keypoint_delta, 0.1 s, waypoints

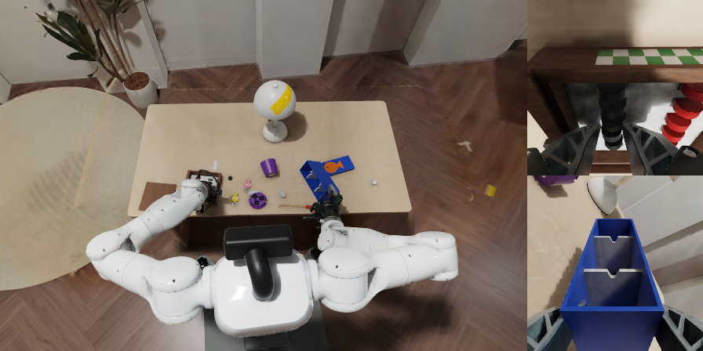R 240 1153 542, 1 37 93, 47 -82 32, 60. L -236 1225 600, 6 84 53, -99 1 10, 20. Camera 1251, 0 88 47, 100 0 0

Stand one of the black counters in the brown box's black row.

R500501500505489504494509496 L499500500493501500507501498
